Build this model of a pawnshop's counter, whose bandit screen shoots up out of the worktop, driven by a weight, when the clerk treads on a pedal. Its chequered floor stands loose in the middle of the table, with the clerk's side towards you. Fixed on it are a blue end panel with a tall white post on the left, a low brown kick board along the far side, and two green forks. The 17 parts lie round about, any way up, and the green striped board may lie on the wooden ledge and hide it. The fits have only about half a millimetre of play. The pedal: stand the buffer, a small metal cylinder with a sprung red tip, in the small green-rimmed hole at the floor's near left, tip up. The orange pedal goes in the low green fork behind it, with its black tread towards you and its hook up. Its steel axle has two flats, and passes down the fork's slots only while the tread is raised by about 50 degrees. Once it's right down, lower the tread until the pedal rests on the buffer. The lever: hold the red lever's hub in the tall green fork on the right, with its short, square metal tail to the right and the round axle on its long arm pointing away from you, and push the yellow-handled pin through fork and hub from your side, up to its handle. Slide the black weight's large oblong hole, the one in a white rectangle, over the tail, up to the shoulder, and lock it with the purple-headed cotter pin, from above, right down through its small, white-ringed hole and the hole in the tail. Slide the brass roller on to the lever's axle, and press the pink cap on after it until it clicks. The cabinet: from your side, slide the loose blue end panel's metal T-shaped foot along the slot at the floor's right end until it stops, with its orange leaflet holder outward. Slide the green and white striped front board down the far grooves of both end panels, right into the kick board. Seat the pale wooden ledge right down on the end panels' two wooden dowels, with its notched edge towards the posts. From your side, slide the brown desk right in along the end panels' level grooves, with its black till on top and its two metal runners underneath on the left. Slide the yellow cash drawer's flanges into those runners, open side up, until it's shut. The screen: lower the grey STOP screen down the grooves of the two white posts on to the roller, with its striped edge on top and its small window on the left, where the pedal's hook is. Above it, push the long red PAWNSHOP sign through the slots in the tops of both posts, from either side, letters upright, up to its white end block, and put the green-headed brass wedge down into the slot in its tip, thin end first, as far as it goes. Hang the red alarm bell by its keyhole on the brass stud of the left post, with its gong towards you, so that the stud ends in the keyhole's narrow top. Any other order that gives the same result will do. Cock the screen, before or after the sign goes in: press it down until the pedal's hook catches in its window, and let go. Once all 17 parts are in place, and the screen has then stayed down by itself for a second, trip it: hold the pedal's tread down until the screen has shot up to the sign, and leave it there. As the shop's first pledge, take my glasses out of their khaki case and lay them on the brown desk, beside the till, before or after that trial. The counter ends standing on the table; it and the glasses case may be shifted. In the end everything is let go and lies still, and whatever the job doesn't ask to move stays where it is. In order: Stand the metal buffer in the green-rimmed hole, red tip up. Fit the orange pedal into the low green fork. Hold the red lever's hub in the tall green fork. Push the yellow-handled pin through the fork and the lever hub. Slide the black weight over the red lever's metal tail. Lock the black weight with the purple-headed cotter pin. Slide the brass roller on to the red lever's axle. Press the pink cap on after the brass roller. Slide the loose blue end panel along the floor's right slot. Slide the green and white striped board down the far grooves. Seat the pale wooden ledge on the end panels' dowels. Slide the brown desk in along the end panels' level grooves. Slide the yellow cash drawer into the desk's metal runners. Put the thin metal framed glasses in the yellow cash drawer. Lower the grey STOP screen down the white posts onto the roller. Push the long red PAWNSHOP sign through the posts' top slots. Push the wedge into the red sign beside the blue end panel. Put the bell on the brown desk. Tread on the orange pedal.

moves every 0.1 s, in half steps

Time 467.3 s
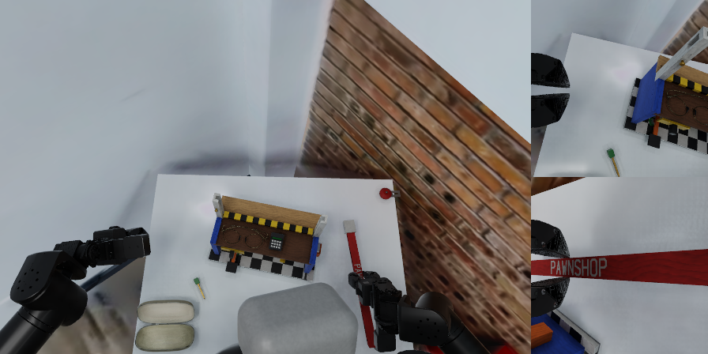C566 R576797305494588547401499489024e633723216 L428759320530588537512535407015e382690216

R566456499498488496490e548414502 L535472513496512504540
R564440501496486496490e542416505 L554456520494518504522
R556422500494484496490 L574440529490526507510
R539402511496484496490 L587430536491530509500
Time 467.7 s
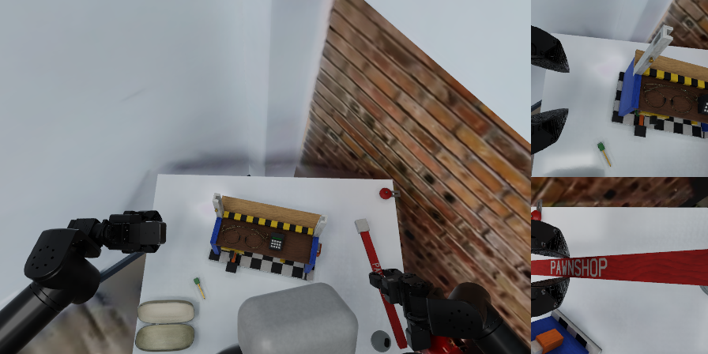C566 R587785303489590542402499478024e640708217 L439751324531591526498528404046e381687231

R521392516498484496490 L587426540491532509500
R503388520498482496490 L589426538488532507500
R490388523498482496490 L587426540488530507500
R474392524498482496490 L587428540489530509500
